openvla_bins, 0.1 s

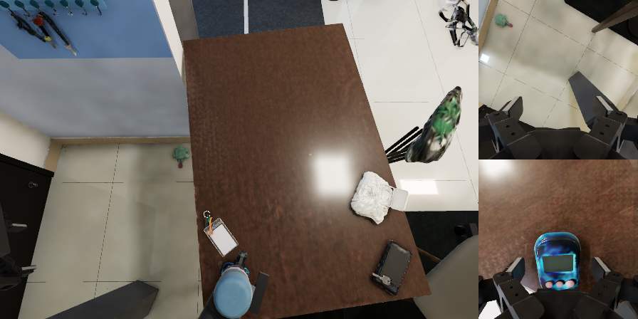R -12 357 747, 0 31 95, -34 89 -29, 82. L -452 187 505, 0 33 94, 47 83 -29, 85. Camera 846, 0 -31 -95

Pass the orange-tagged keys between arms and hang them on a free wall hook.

128 125 119 128 128 128 247 128 128 128 128 128 128 255
